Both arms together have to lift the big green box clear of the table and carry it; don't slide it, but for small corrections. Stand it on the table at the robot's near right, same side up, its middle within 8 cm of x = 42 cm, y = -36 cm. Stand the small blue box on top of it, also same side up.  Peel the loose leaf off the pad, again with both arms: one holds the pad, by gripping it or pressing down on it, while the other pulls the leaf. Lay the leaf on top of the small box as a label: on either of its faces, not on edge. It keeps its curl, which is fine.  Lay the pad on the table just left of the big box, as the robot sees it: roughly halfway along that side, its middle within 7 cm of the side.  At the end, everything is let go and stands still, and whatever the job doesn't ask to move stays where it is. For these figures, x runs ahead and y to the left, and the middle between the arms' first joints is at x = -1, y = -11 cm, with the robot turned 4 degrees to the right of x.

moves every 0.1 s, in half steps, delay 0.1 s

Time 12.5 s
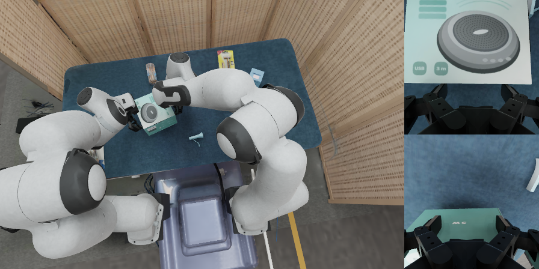C573 R464743360480597486544496410085e535615291 L424741342525596511544499410085e428601253

R539482480504506513500 L643486530504512499500
R539482482504506513500 L643486530504512499500
R541484484504506511500 L645486530504512499500
R543484486504506511500 L647488532502512498500
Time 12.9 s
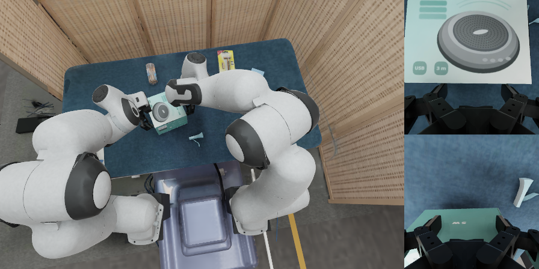C573 R479743360479597486540496408085e540611287 L437740344525596510540499408085e430601253

R542484488504506511500 L645488534502512498500
R542484492504506511500 L646490536502512498500
R543484494504508511500 L648494536502512498500
R543484494505508509500 L646498536502512498500
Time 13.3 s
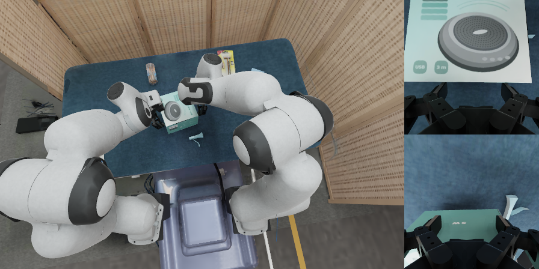C573 R493743360478597487536495407085e544609284 L451738345526596510536500407085e433601253

R545484497505508509500 L648502536502512498500
R545482497505508509500 L650504537502512498500
R543482498505508509500 L648504536502512498500
R545482499505508509500 L650504537502512498500
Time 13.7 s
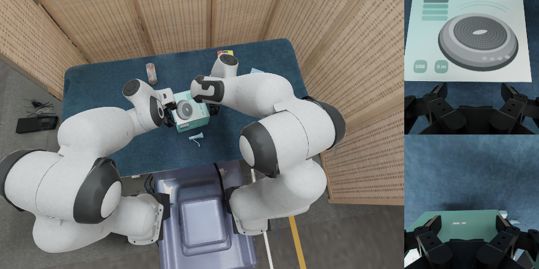C573 R507743360478597488532495405085e547607281 L465738347527596509532500405085e436602256

R547482499504508511500 L652504535502512498500
R542482500504508511500 L650504535502512500500
R544484501504508511500 L653504533502512500500
R546482501503508509500 L653506533502512498500
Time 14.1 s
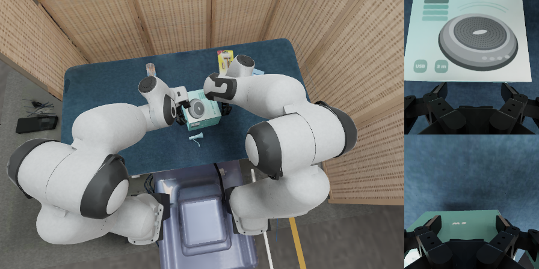C573 R520743360477597489528496404085e550606279 L477738349527596508528500404085e438603259

R544482501503506509500 L651508531502510498500
R544482501503506509500 L653510529502510498500
R546484501503506509500 L656512527502510498500
R544484503502506510500 L654512527503510496500
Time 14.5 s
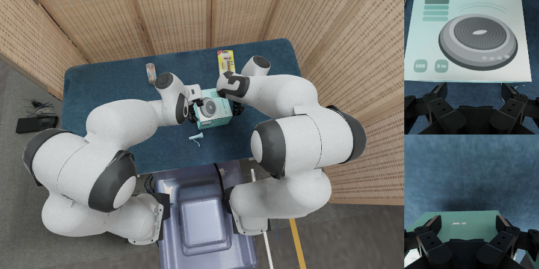C573 R536744360477597491523497403085e554605277 L492737352527596507523501403085e443605264

R544494503502506510500 L656522527501510496500
R544502503500506510500 L656530527501510496500
R534508503500506510500 L646536524501510496500
R519526505500504510500 L634552522501508496500
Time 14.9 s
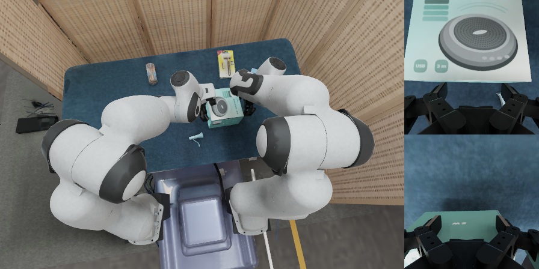C573 R550744360476597493519497402085e557605278 L506739354527596506518501402085e447608269

R503542507500502510500 L618560522503506496500
R491548509501500508500 L608564520503504496500
R478542513503498509500 L596550523503502494500
R471536516503496509500 L588538521503502494500
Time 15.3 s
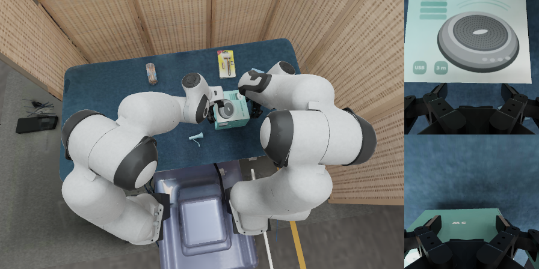C573 R557748359475597492515496401085e559606280 L513745354527596504515500401085e451612275

R465530517503496509500 L582530522505500495500
R463526517503496507500 L578524522505500495500
R461526516503496507500 L574522519505500495500
R461524514503496507500 L570522519505500495500
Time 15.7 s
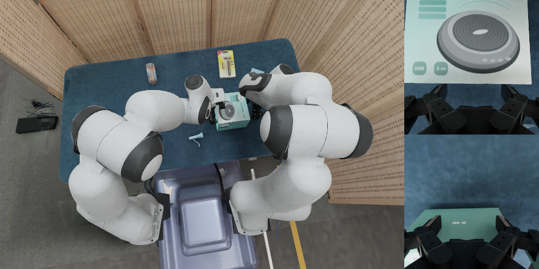C573 R559753359475597492515496401085e560608284 L515751354526597503515499401085e454615280

R459524514503496507500 L568520518505500495500
R459518514503496507500 L568516518505500493500
R459518514505496507500 L566516518505500493500
R461518514505496507500 L564518518505500493500
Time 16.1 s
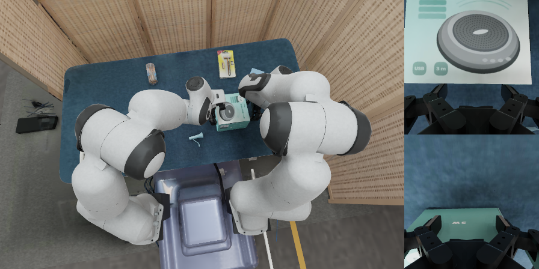C573 R560756359475597492515496401085e560609286 L515754354526597502515499401085e454616281

R459516514503496507500 L564514518505500493500
R460518512503496507500 L564512516505500493500
R462520512503496507500 L564512516505500493500
R462520512503496507500 L564508518505502493500
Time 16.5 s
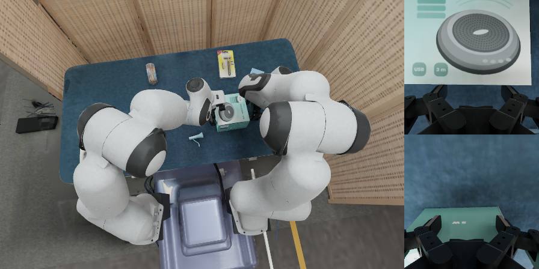C573 R559756359475596493515496401085e560610287 L515756354525597503515499401085e455617282

R462520512503496507500 L566506518505502493500
R464520513503496507500 L566504518505502493500
R464520513503496505500 L566504518505502493500
R464520513501496504500 L566502518505502493500
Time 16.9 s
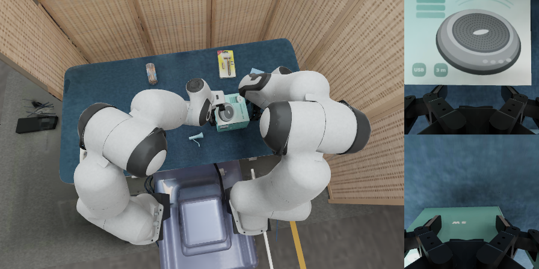C573 R559757359474596493515497401085e560610287 L515756354525597503515499401085e455617283

R464520513501496504500 L566502518505502493500
R464520513501496504500 L566502518505502493500
R464520513501496504500 L566502518505502493500
R470518514503496505500 L556504517505502493500
R475518516 L548504515505502495500
R487516520504498503500 L528508514505502495500
R500512524 L510510514503502496500
R510510528506500501500 L494510513
R520508529506500499500 L478512511502500498500
R524484526506500499500 L471500506
R529462525 L470488498
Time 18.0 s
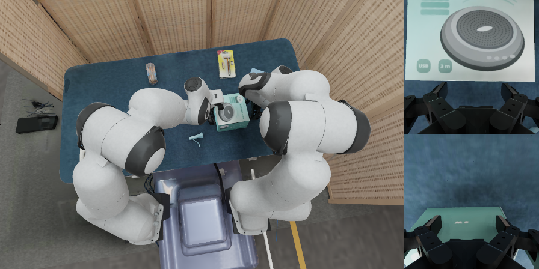C573 R560756361474596494515497401085e560609286 L513756356526597503516499401085e454617283

R529434521506496499500 L470472483
R526412516504492499500 L470460471
R521406511504490499500 L471456463
R518408525505480497500 L464460446500500500460
